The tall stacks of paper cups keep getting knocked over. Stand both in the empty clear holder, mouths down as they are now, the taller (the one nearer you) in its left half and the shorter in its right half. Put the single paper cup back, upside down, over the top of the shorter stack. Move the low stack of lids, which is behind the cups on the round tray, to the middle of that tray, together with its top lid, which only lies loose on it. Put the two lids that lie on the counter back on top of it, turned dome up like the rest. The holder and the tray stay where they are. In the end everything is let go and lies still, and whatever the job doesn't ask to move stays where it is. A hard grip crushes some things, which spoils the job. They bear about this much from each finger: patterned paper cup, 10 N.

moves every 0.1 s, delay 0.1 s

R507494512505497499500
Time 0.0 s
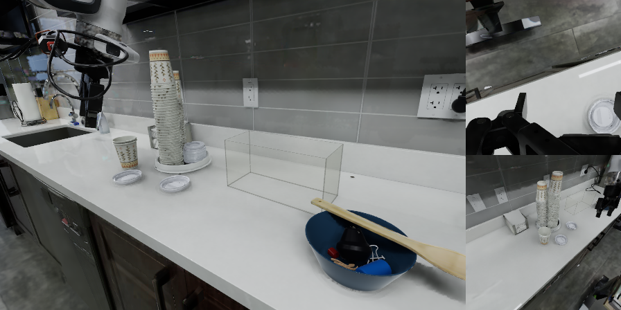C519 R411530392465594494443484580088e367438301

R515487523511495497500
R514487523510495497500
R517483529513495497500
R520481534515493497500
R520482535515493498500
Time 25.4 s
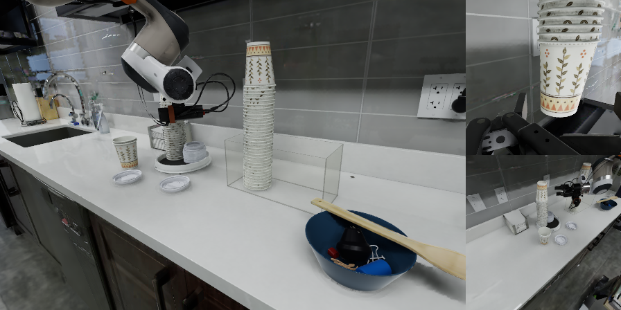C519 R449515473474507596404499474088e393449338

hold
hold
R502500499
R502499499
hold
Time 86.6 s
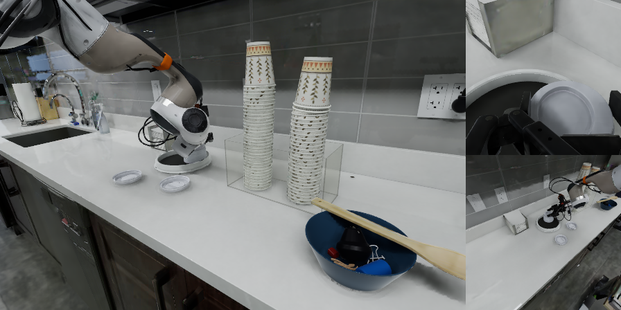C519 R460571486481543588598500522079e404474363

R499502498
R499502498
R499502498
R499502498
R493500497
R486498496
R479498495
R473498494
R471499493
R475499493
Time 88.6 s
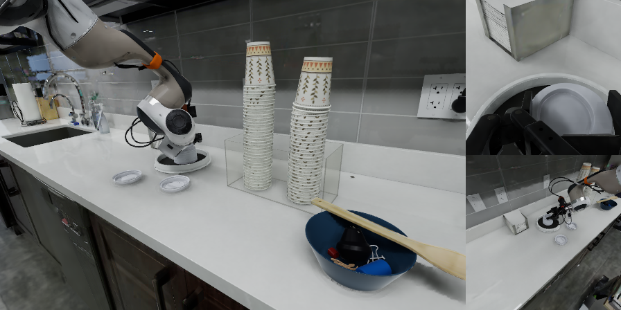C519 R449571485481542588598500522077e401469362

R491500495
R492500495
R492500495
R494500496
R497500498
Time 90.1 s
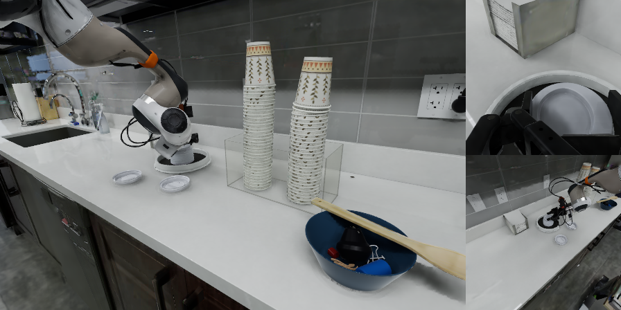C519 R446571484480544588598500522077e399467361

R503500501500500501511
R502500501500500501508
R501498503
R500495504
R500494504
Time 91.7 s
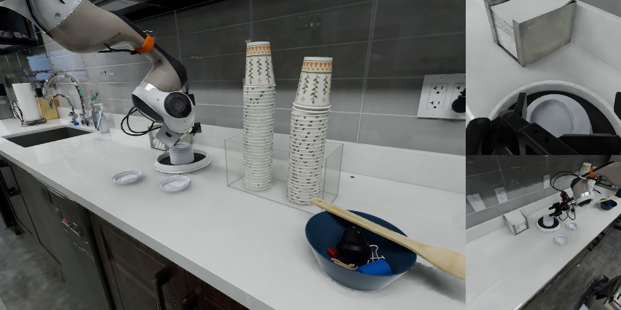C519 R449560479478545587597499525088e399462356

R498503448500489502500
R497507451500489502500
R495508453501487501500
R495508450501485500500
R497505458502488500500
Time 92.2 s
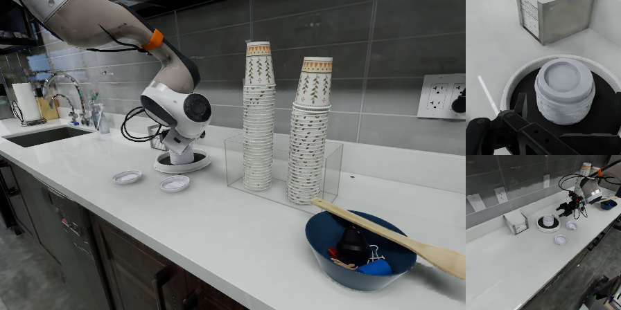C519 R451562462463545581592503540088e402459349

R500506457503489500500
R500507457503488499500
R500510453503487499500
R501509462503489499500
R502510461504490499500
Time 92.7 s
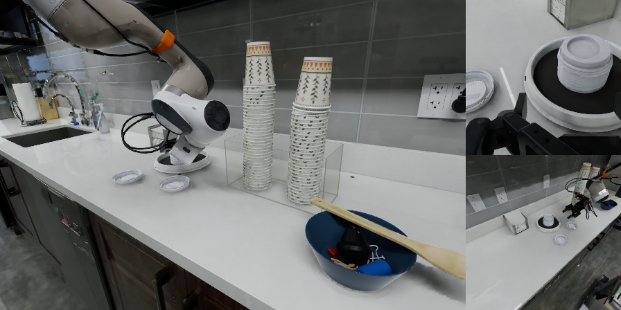C519 R452565446451544575585505553088e407459346

R502512460505490499500
R503513456505489500500
R503511463504491500500
R504511462505491500500
R505511462505491499500
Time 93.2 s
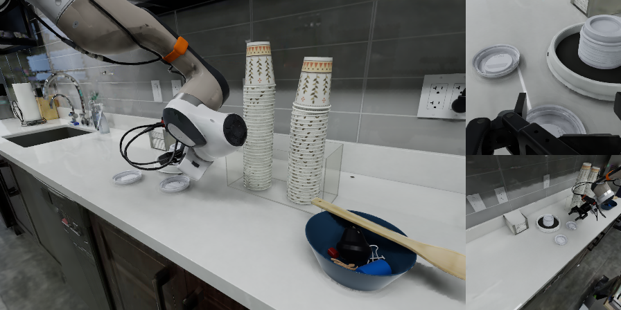C519 R454569431442542570578505562088e412461344

R505511462505490499500
R506509467505491499500
R507508472505492499500
R506507478505493499500
R506506482505494499500
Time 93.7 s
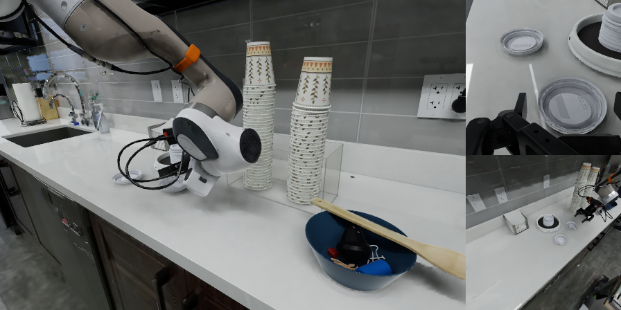C519 R455573417435540565572504569088e416464342

R505505486504495498500
R505503488504496498500
R504502490504496498500
R504501491504496499500
R504502491504496499500
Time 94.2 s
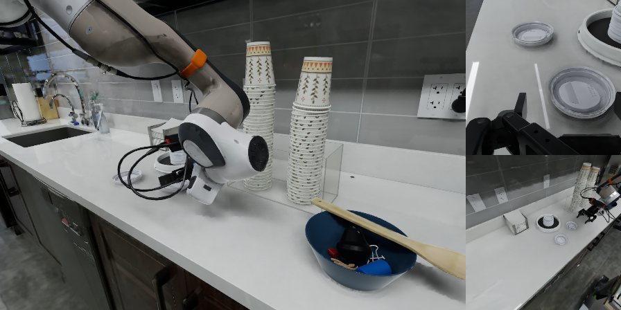C519 R455575411433539563569504572088e419465342

R504502491504496499500
R504502493504497499500
R504501496504497498500
R504500498504498498500
R503499499504498498500
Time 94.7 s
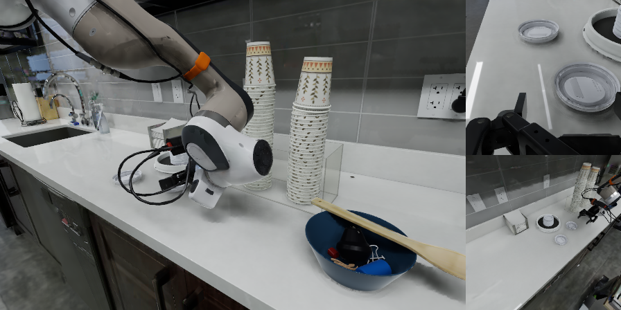C519 R456575409431538561568504574088e420466341

R503499500504498499500
R503499500504498499500
R503500500503499499500
R502501500
hold
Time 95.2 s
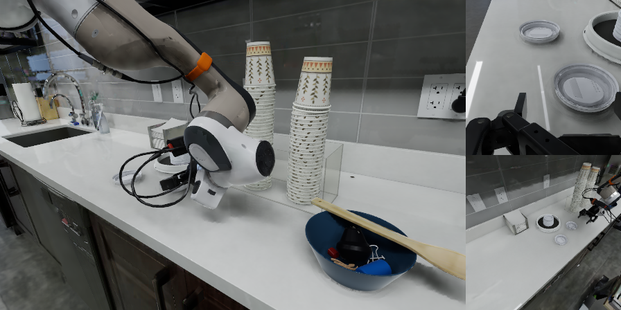C519 R456575408430538561566501575088e421467341

hold
hold
R500499501
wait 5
R489503509500501500460
R478507517500501500460
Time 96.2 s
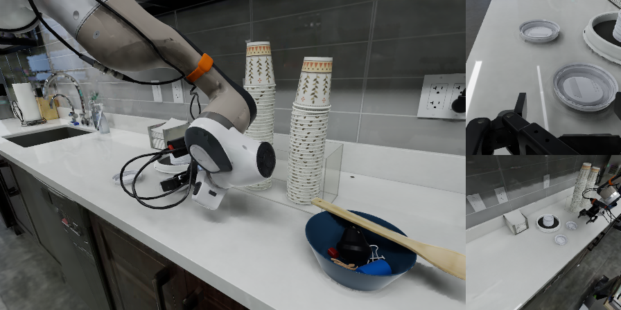C519 R457575408431537562566500575086e421468342

R469510523499500500460
R465513525499500499461
R468514523498500498471
R478511514499501498482
R484511509499502497492
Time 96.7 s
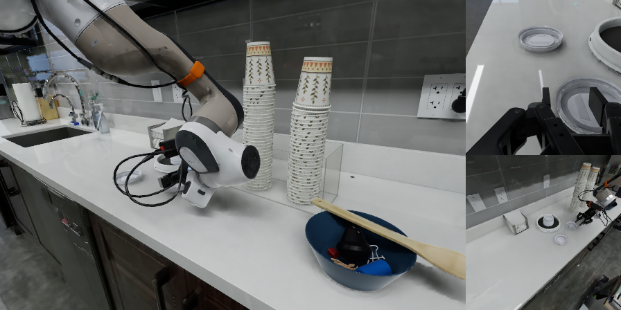C519 R448578416429535561565501576039e419468345

R488512506499502497500
R489513505499502497500
R490513505499502498500
R491513505499502498500
R492515505499501498500
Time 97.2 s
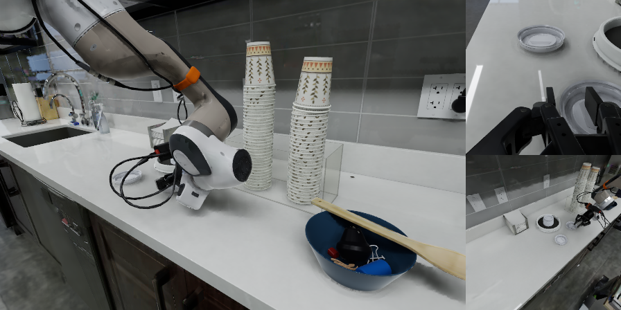C519 R444580418429535561566501575035e418468346

R493516504498501497500
R493516504498501497500
R494515504498501497500
R495512504
R496509503
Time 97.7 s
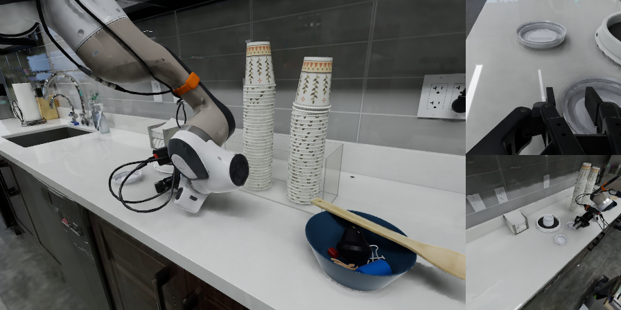C519 R443584419430536561566501575035e418469347

R497507502
R497507502
R497506502
R497506502
R497505502
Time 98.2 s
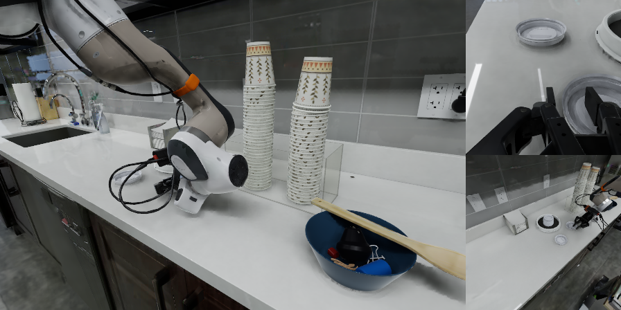C519 R443585420430536561566501575035e418469348

R497503501
R498500500
R499498499
R500497499
R500496499
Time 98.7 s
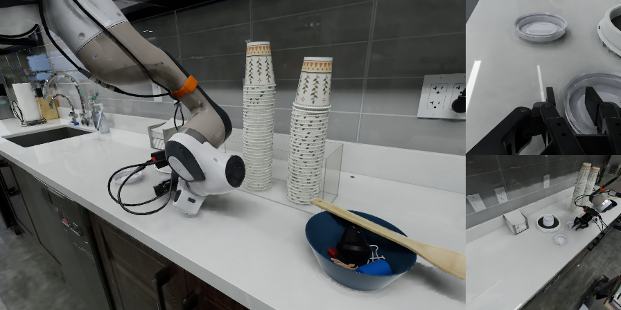C519 R442587420431538561566501575035e418469348

R500496499
R500497499
R500498499
hold
hold
hold
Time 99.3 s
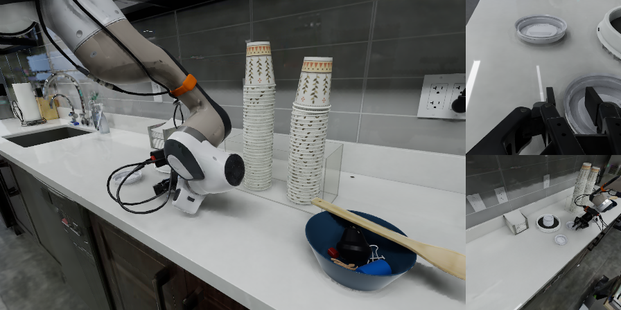C519 R442586420431538562567500575035e417468348

hold
R501500500500500501465
R501500500500500500465
R501500500500500500468
R501500500500500500479
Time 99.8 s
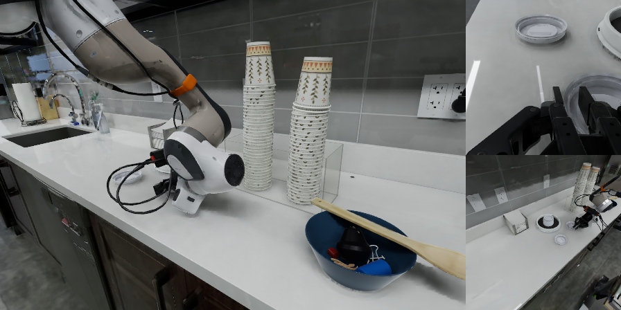C519 R442586420431538562567500575017e417468348

R501500500500500500489
hold
hold
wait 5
R502484502499500499498
R504469504497500497498
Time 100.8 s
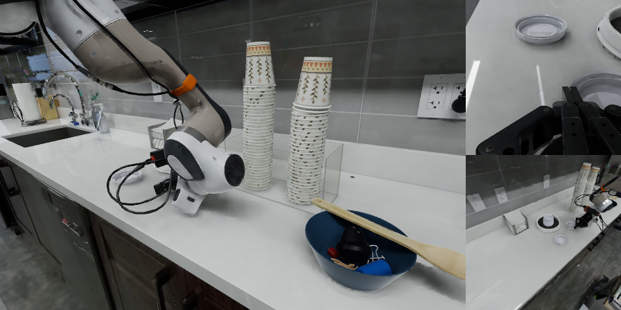C519 R442586420431538562567500574002e417468347

R509468509493500492498
R511472511488499488498
R505482508488499490498
R499491504506488481498
R496499499523477472498
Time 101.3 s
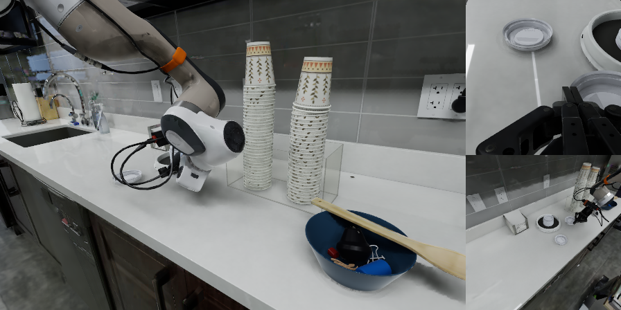C519 R446576424436548560566496575002e412462345

R496505493536468464498
R496507492542463459498
R496506493545461457498
R496505495546460457498
R496504496546460456498
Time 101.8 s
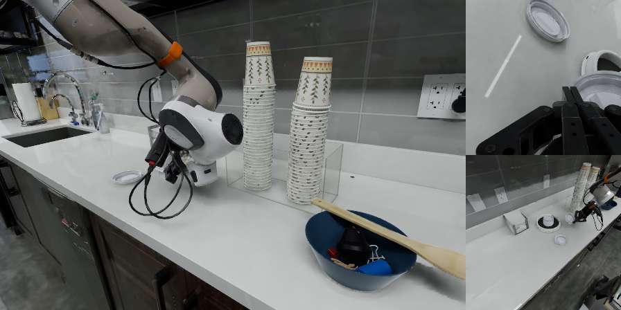C519 R446576424437551558520438576002e411461344

R496503497547460456498
R496502497547460456498
R497501497547460456498
R497500497547460456498
R497500497548459455498
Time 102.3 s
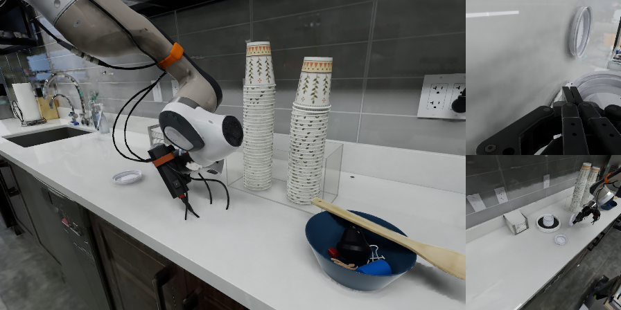C519 R446577424437551558451415520002e412461343

R497500497548459455498
R497500497548459455498
R497500497548459455498
R497500497548460455498
R497506497534471468498
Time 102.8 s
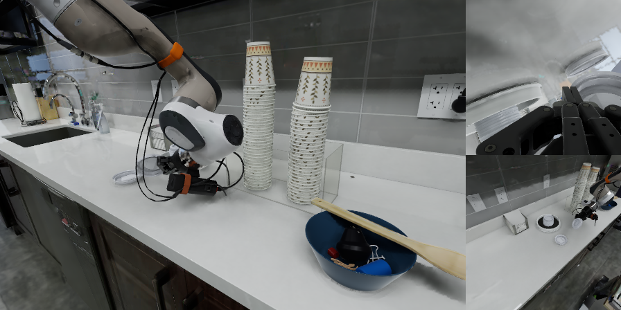C519 R446577424436551558423466446002e413461341

R497511497519482481498e507503496
R496515496508491491498e508505498
R497513497504494495498
R497514497502496498498
R498516497501497498498
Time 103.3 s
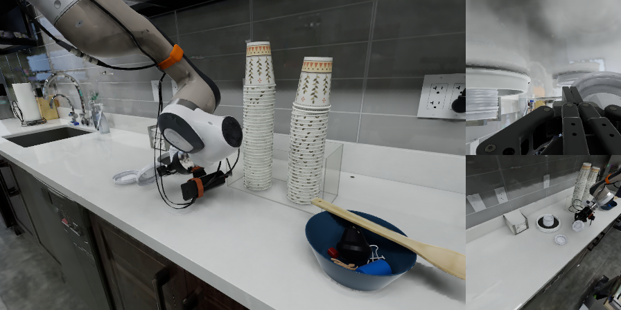C519 R446578424437551558430495429002e414461340

R498517498500497499498
R498518499500497499498
R498518499501497499498
R499515500
R499512500
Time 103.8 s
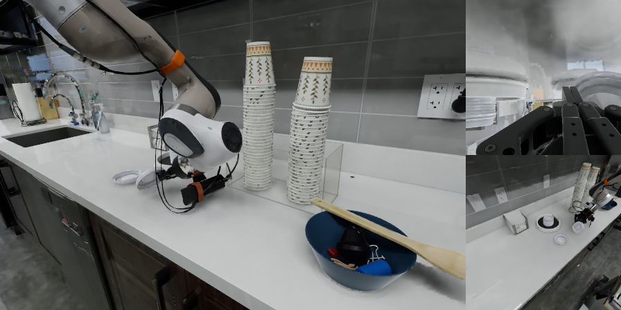C519 R445582423437551558431496428002e415462341

R500509501
R500507502
R501507502
R501507502
R501506501
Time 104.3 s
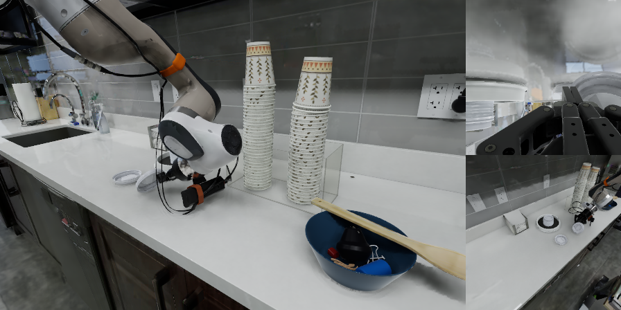C519 R445583423437551558431496428002e416463341

R501505501
R502503501
R501503500
R501503499
R500502499
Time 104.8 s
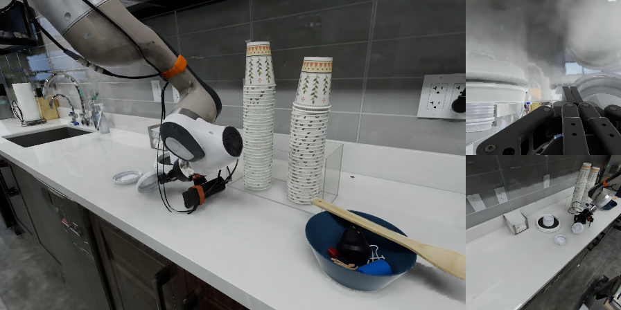C519 R445584423436551558432497427002e417463341

R499502499
R499501499
R499501499
R499500499
R499500499
R499500499
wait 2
R507499491498500499540
R516497483497500498540
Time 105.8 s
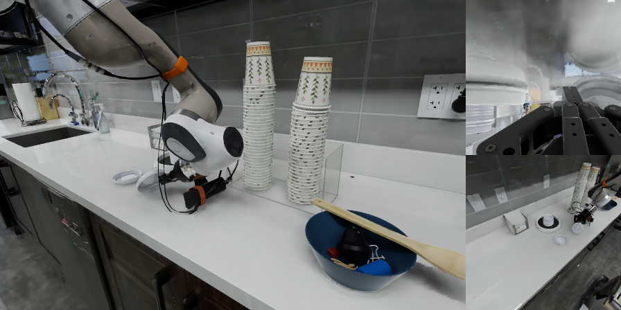C519 R446584423436552557432497427003e417464341

R522485480492501492540
R525470481489501488540
R509464489486501483540
R491461498484501479540
R471467504483500477540
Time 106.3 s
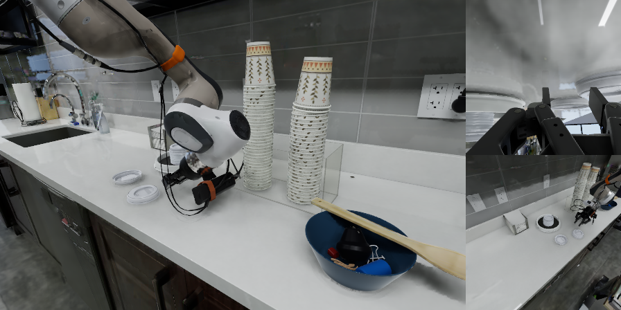C519 R453583416441564549435497424048e414460339

R456475503482500477535
R450481499483500477525
R450485496484500477515
R452486494485500477506
R454486494486500477500
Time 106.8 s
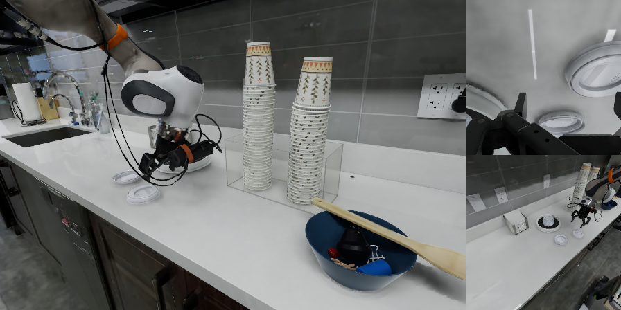C519 R440579420461588527440498420088e397449337

R466486493491502483500
R469486494492502485500
R474487493493503487500
R477488493493503487500
R479488496496503490500
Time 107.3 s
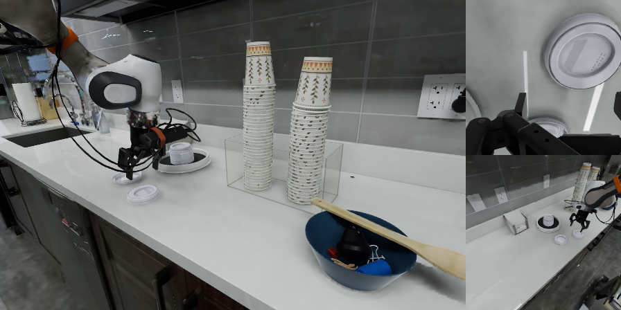C519 R429578420480597511444498417088e387445334

R480488497497504491500
R483488496498504492500
R485488496498504493500
R485488496499504494500
R485488497499504494500
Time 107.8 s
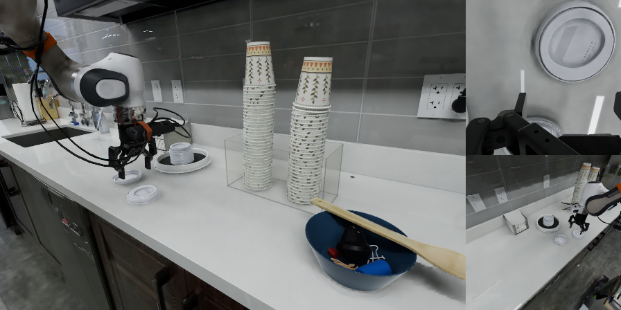C519 R424578420490599503445497417088e384444333

R485488496499503494500
R486488496500503495500
R488488496501504497500
R491488495502504498500
R493489495502505499500
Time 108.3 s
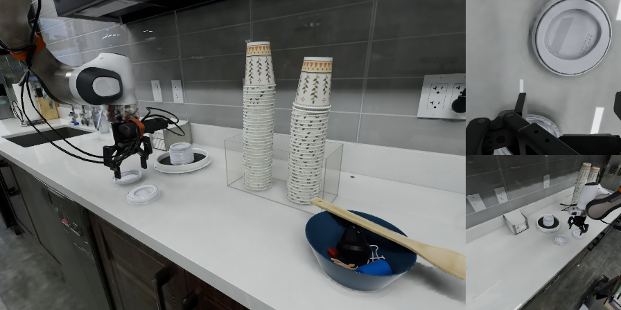C519 R421578421496600500446498416088e383444333

R494489494502505499500
R494489495502505499500
R494489495502503499500
R495491497502502499500
R497495498
